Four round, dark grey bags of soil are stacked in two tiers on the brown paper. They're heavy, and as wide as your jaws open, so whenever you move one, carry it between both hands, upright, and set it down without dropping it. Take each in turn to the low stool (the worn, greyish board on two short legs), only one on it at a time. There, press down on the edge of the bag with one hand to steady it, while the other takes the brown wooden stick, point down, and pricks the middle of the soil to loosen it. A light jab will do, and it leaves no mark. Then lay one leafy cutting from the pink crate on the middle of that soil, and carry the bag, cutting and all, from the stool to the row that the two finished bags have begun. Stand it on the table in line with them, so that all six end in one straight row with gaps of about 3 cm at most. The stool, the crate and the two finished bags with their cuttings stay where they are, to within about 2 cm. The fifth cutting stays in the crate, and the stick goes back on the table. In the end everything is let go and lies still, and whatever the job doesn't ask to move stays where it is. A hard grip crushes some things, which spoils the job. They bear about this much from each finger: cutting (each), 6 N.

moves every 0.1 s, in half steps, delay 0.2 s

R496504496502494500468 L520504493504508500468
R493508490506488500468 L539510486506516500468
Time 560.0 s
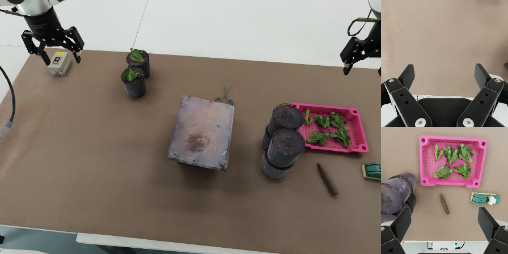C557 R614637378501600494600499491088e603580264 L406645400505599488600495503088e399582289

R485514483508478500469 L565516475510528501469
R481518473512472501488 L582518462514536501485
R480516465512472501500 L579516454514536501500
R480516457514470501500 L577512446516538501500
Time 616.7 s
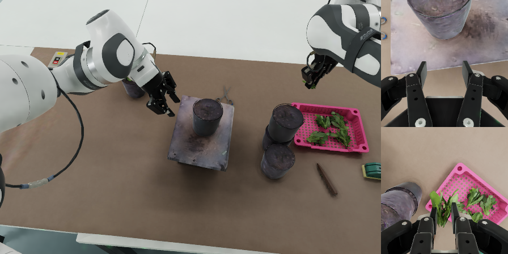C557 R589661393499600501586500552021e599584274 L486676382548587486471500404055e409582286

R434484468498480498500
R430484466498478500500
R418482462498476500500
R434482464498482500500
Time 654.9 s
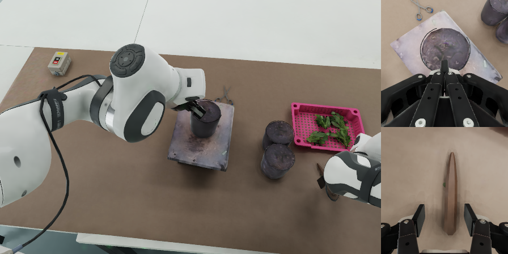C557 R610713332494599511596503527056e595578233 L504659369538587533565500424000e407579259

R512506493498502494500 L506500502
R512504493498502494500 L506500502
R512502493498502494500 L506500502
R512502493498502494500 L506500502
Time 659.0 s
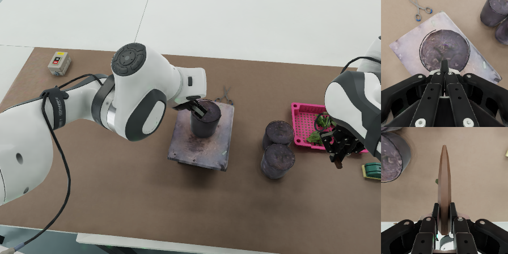C557 R597669333501597476600497491017e590579232 L505660370538587532565499424000e407579260

R429452550467520514490
R419456554467522518490
R417462552469520520490
R405466555469522522490
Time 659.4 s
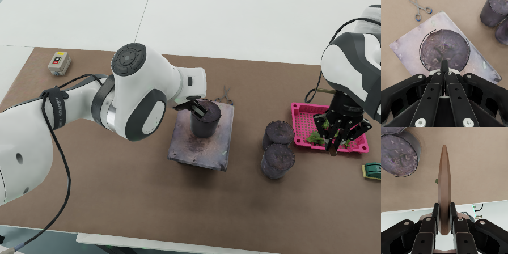C557 R590659336497593463598495479017e593578244 L505660370538587532565499424000e407579260

R399472557469522524490
R395474554471522524490
R391478556471522526490 L500506498
R387480556469522526490 L500512498
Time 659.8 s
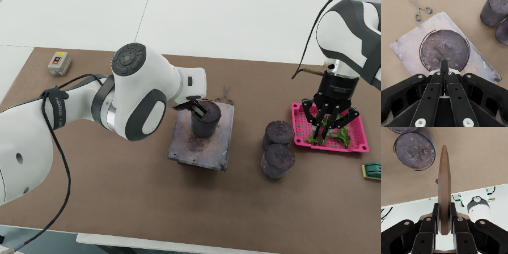C557 R580653341488587453594495467017e598579257 L505660370538587532565499424000e407579260

R387482556469520526490 L500518498
R385482556469520526490 L500522500
R385482556470520528490 L502526500
R387482556470520528490 L504528502
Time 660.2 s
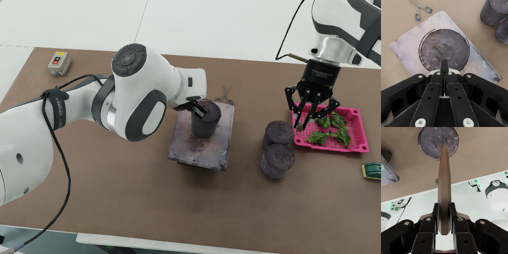C557 R567649347476580445589496455017e601582269 L505660369538587532565499424000e407579260

R389480554470522528490 L506528504
R389478554470522528490 L506526506
R389478552470522530490 L508526506
R389478552472520531490 L508524506
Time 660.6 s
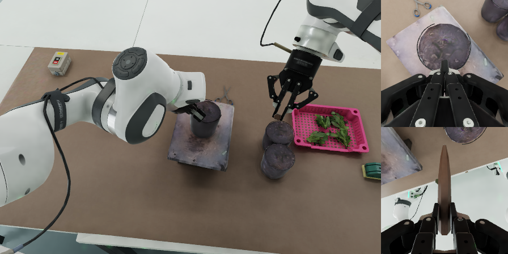C557 R552646353461570440582497443017e603588281 L504663369537587531565499424000e407579260

R389480552472520531490 L508522506
R391480554474520531490 L506520506
R389482556476522531490 L506518506
R387482558476524533490 L506518504
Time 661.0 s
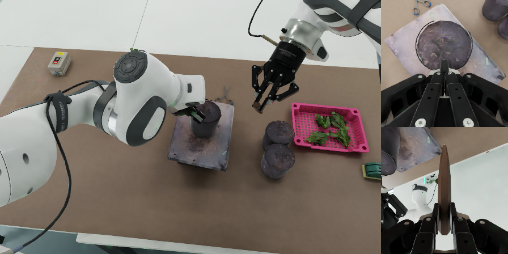C557 R538642358448558438575497434017e604592288 L504665368537588531565499424000e407579261

R389482558476524533490 L506518504
R389482558478524533490 L506522504
R389482558478524533490 L504524504
R393482556478524533490 L504526502
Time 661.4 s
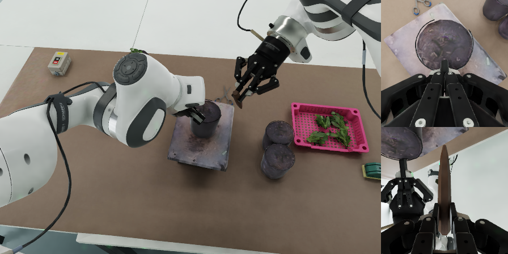C557 R525638364435546440567498426017e603595293 L504666369537587532565499424000e407579261

R401500553480522531490 L504526502
R411516549482520529490 L504526502
R434542539487514523490 L504526502
R454556528489510517490 L504526502
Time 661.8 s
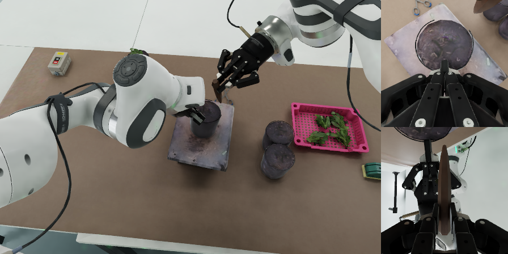C557 R512636370424535445559499419017e602598296 L504666369537587532565500424000e407579261

R469552520491506516490 L502526502
R475548517495506516490 L502526500
R477542515497504516490 L502524500
R477540513499504514490 L502524500
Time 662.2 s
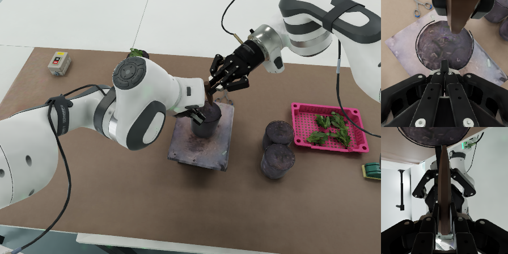C557 R509642371422531446556497417017e602600298 L504666369538586533565500424000e407579261

R477538513499504514490 L502524500
R479536513499504514490 L502524500
R479536513499504514490 L502524500
R481538515499504514490 L502524500
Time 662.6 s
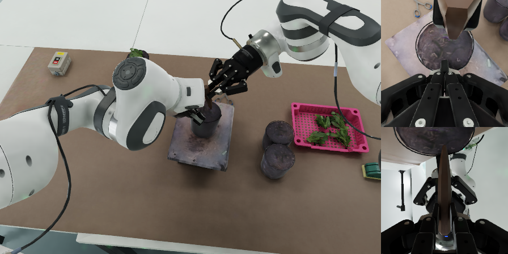C557 R509645371422531446556497417017e602601299 L504666369538586533565500424000e407579261

R481538515499504514490 L502524500
R481534515499502514490 L502524500
R481528515499502514490 L502524500
R481524515499502512490 L502524500
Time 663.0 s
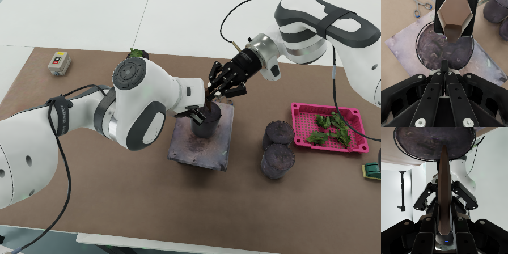C557 R509648371422530446556497417017e602601299 L504666369538586534565500424000e407579261

R481522515499504512490 L502524500
R481520513499504512490 L502524500
R481520513499504512490 L502524500
R483518511499502510490 L502524500
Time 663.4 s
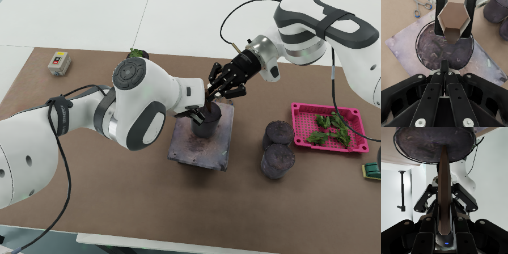C557 R509649371421530446556497417017e602602300 L504666369538586534565500424000e407579261

R487516509500502508490 L502524500
R492516506 L502524500
R496516504 L502524500
R496516504 L502524500
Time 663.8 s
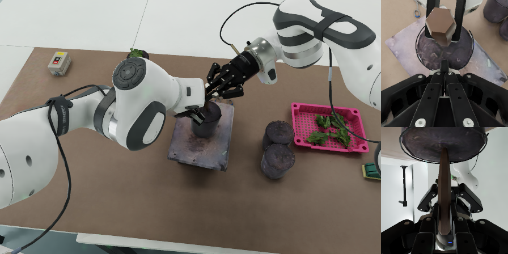C557 R507649373419525447555499416017e602603300 L504666369538586534565500424000e407579261

R496516504 L502524500
R496516504 L502524500
R498516504 L502524500
R498516504 L502524500
R498516504 L502524500
R498516504 L502524500
R498516504 L502524500
R498516504 L502524500
R498492504 L502524500
R498468504 L502524500
R510440499504496494490 L502524500
R522416493504494492490 L502524500
R531414488505492490490 L502524500
R555438475507486482490 L498514496
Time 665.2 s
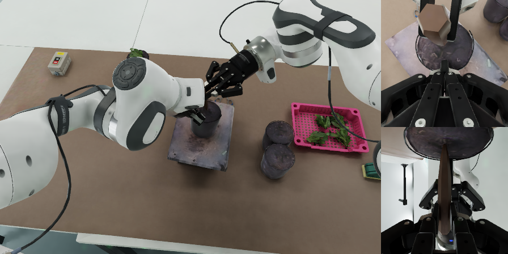C557 R507647373419525447555501417017e602602300 L504666369538586534565500424000e407579261

R580470462511482475490 L494502494
R592490457511478473490 L492494492
R601500455513478473490 L487484489498504500540
R605504454517476473490 L481472487498506500540
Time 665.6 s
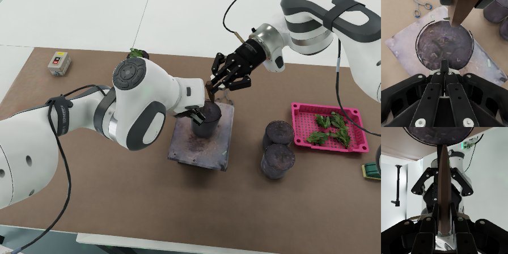C557 R512641371424532443561502421017e602601299 L504666369538586534565501424000e407579261

R605504456519476475490 L477464485496506500540
R607502454519476475490 L473472487496514500540
R607502452521474475490 L475474489496520498530
R605502452521476475490 L478478493496524496518
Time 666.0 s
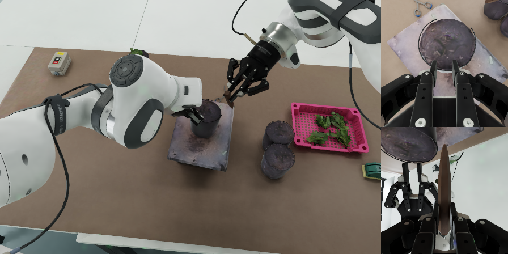C557 R525644366435544438570502428017e603599296 L502666369538587532563502422031e407579261

R607504450521476477490 L478484495496528496506
R609506448521476477490 L480490497498530496500
R607506444521478477490 L484494499498532494500
R607508442521478477490 L486498503496532494500
